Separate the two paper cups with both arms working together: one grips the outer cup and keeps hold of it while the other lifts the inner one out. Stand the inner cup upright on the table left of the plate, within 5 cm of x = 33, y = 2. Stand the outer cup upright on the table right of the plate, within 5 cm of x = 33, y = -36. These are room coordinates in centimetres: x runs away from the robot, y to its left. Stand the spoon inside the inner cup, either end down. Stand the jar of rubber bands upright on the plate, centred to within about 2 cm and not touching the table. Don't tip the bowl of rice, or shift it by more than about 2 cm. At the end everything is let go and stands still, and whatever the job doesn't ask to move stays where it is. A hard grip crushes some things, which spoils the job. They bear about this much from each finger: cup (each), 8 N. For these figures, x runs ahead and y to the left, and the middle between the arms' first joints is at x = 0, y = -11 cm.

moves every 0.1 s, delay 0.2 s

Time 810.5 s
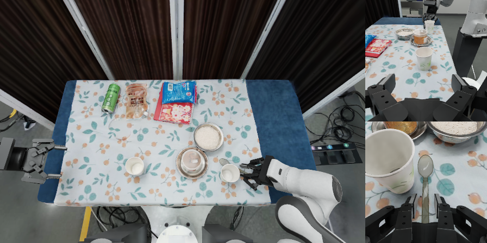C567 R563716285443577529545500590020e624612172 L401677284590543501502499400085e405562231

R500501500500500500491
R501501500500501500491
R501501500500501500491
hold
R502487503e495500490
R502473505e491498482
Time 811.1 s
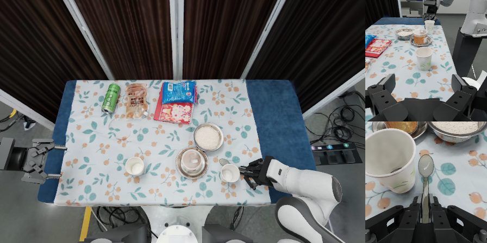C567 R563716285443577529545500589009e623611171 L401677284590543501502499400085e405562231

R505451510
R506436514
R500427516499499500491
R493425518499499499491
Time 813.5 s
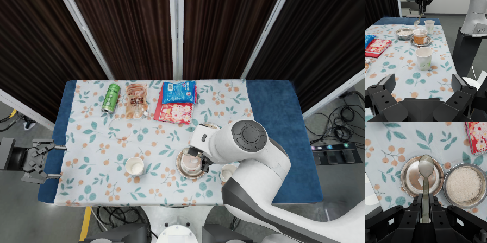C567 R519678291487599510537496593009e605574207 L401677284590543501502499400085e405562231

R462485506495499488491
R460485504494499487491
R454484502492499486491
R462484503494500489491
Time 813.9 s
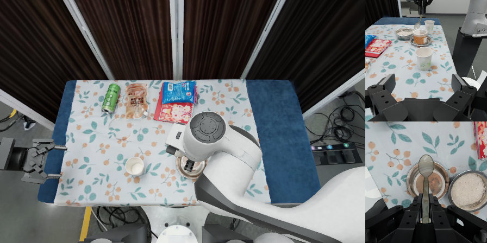C567 R509677290499600505535495593009e593566217 L401677284590543501502499400085e405562231

R459485503495500488491
R458486502494500487491
R453486499493500485491
R447484499492498484491
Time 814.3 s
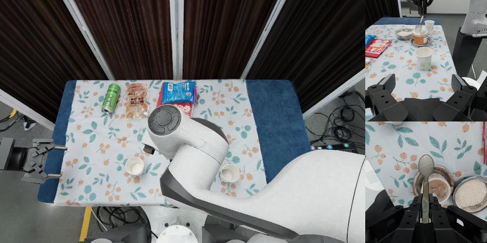C567 R498676288512599500534496594009e576560224 L401677284590543501502499400085e405562231

R443483500493497483491
R442482502494496482491
R456484506498495486491
R457486506499494486491
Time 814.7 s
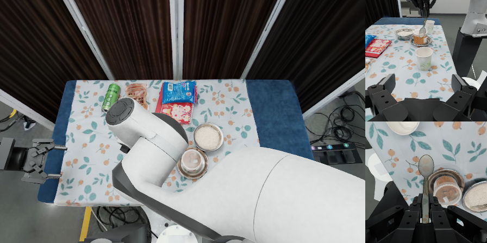C567 R486675285526596489535501594009e550557222 L401677284590543501502499400085e405562231

R458489501497495487491
R456488495493496490491
R457488494492497493491
R462488494492497496491
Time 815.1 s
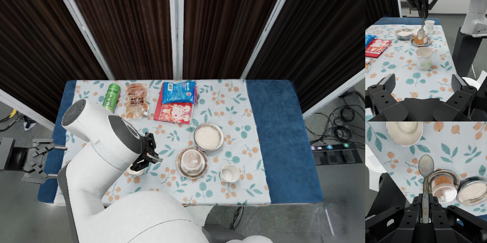C567 R476673286543590492532493595009e518561209 L401677284590543501502499400085e405562231

R465488493492498498491
R467488492491498500491
R468488491491498501491
R469489490492498502491
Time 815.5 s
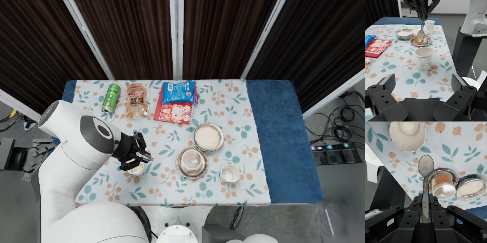C567 R470672287552585491530492595009e504569206 L401677284590543501502499400085e405562231

R469490490492498502491
R469490489493498502491
R469490489493497502491
R471491489493497503491
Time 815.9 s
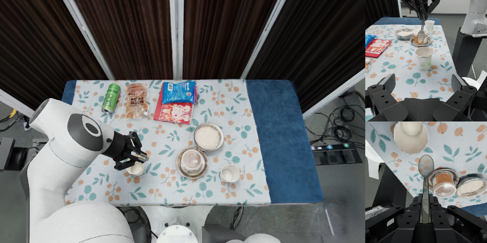C567 R467672287556582489530493595009e500572207 L401677284590543501502500400085e405562231

R474491489493498504491
R477491490493498505491
R479491490493498506491
R479490489493498506491
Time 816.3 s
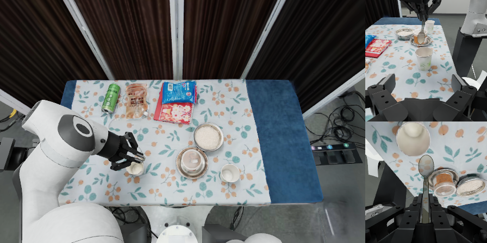C567 R465672286558580489529492595009e497575207 L401677284590543501502500400085e405562231

R479490488493499506491
R482491491494499505491
R488493494496499504491
R495497497
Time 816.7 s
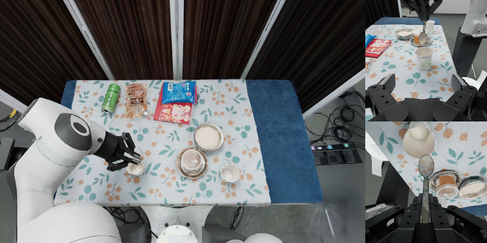C567 R462671285556582486529497596009e497575208 L401677284590543501502500400085e405562231

hold
R502501499
R502501499
R502501498
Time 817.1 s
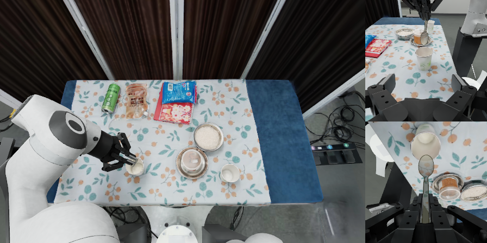C567 R459669284554583485528500596009e497575208 L401677284590543501502500400085e405562231

R501500498
R501500498
R501500498
R501500498
R501500498
R501500498
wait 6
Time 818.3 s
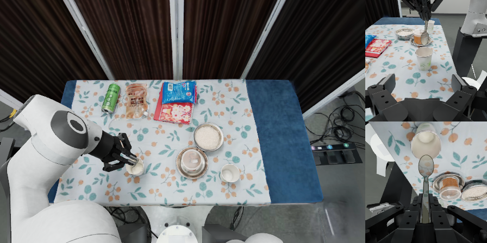C567 R460670284554582484528500596009e497575209 L401677284590543501502500400085e405562231

hold
hold
hold
R500501502
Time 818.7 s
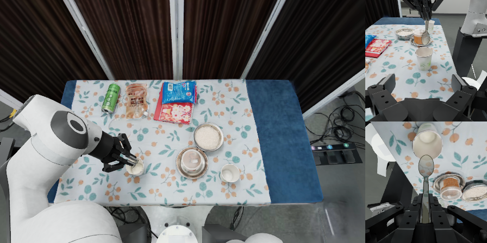C567 R460669283554583484528501596009e497575208 L401677284590543501502500400085e405562231

R499512502
R498523503
R497534502
R496542503
R496546506
R497548508
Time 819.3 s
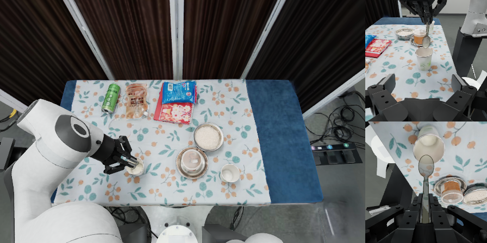C567 R459674282553583484528501596009e497575208 L401677284590543501502500400085e405562231

R497543509
R498537509
R498529509
R498524508
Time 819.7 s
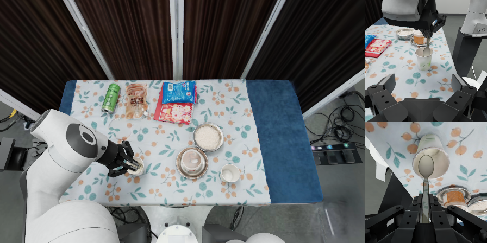C567 R459686282553583484528501596009e493579209 L401677284590543501502500400085e405562231

R498519508
R498516508
R498513507
R498512507
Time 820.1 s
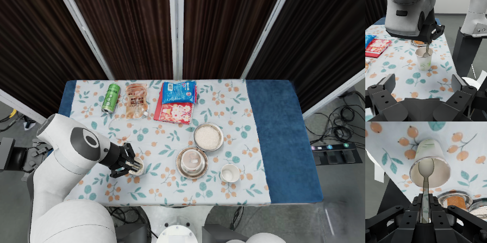C567 R459691282554583484528500596009e490582210 L401677284590543501502500400085e405562231

R498511507500500499531
R498510507501500499531
R498509508501500499531e495508507
R498508508501500499521e495507507
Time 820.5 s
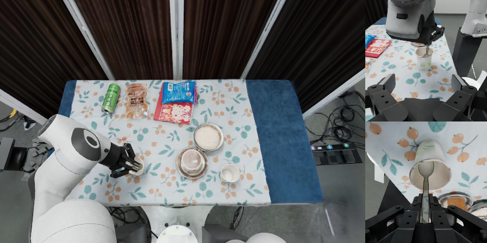C567 R458692282554583484528500596014e490582210 L401677284590543501502500400085e405562231

R492497510500500499509
R486484512
R482463512
R480446510
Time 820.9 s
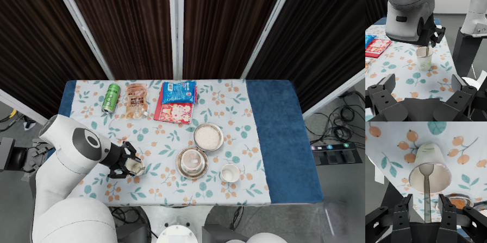C567 R457693283553583484528501596040e490583211 L401677284590543501502500400085e405562231

R485442508501500497500
R492443507501499497500
R499458505501499497500e511489507
R504473503501499497500e509491506
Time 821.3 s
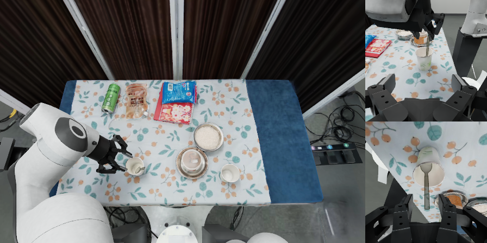C567 R451682285552584483529501596040e490582213 L401677284590543501502500400085e405562231

R507485501500499496500
R507491500500499496500
R507492500500499496500
R506492500501499496500
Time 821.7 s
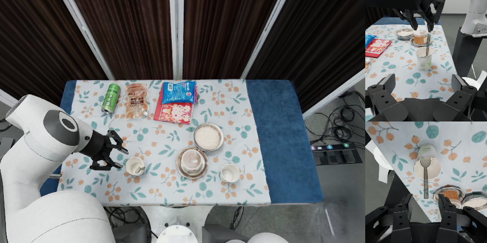C567 R450675286551584484529501596040e492580213 L401677284590543501502500400085e405562231

R504492500
R502493500
R501495500
R501498500
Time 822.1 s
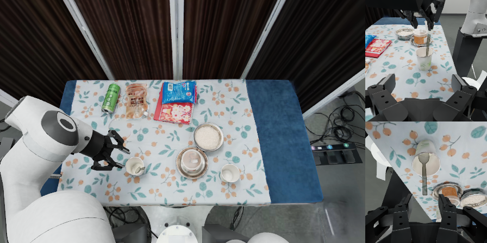C567 R451674286554583485528499596040e492580214 L401677284590543501502500400085e405562231

hold
hold
hold
hold
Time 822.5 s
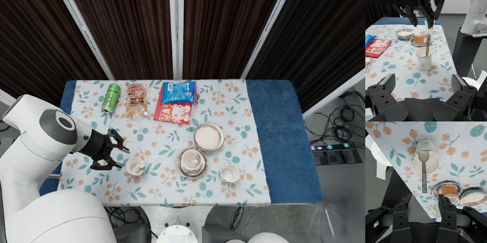C567 R451673286554583485528499596040e493580214 L401677284590543501502500400085e405562231

hold
hold
hold
hold
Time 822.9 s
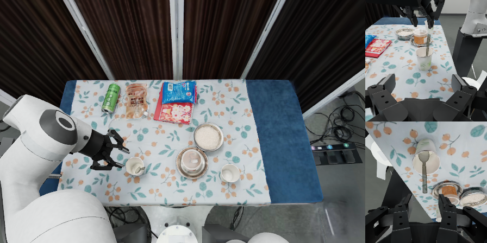C567 R451673286554583485528499596040e493580214 L401677284590543501502500400085e405562231

hold
hold
hold
hold
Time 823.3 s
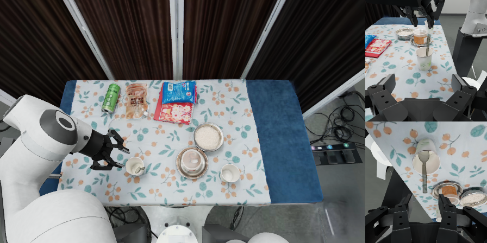C567 R451673286554583485528499596040e493580214 L401677284590543501502500400085e405562231

hold
hold
hold
hold
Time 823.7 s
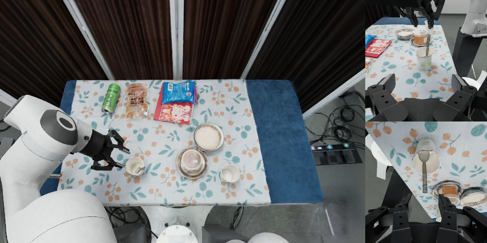C567 R452673286555582484528499596040e493580214 L401677284590543501502500400085e405562231

done
